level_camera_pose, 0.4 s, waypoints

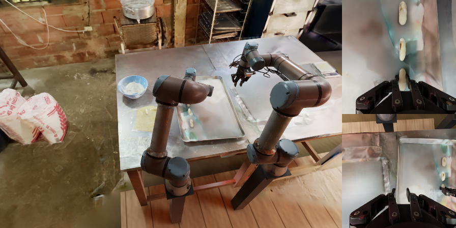R 482 932 1064, -1 100 -1, -99 -1 -11, 36. L 138 1149 1087, 0 100 -1, -100 0 -7, 28. Camera 1167, 0 76 64, 100 0 0
R621733516499600499401499489036 L535787522500600499400500493028

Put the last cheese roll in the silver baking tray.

R621733516500600499401500489036 L534783522500600500400500492049
